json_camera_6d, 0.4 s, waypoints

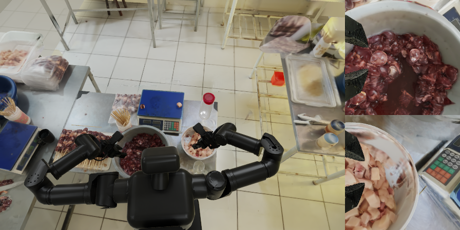R 164 193 1417, -27 20 94, 74 -59 34, 41. L -327 243 1377, 31 23 92, 67 63 -38, 41. Camera 1427, -1 -51 -86
{"right": {"position": [0.164, 0.193, 1.417], "rotation": [-0.620, -0.784, -0.012, 0.736, -0.587, 0.339], "gripper": 0.041}, "left": {"position": [-0.327, 0.243, 1.377], "rotation": [0.674, -0.738, -0.037, 0.673, 0.634, -0.382], "gripper": 0.041}}

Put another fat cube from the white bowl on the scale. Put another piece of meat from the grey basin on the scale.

{"right": {"position": [0.151, 0.203, 1.465], "rotation": [-0.616, -0.788, -0.003, 0.743, -0.582, 0.330], "gripper": 0.042}, "left": {"position": [-0.311, 0.253, 1.424], "rotation": [0.673, -0.739, -0.038, 0.674, 0.634, -0.379], "gripper": 0.042}}
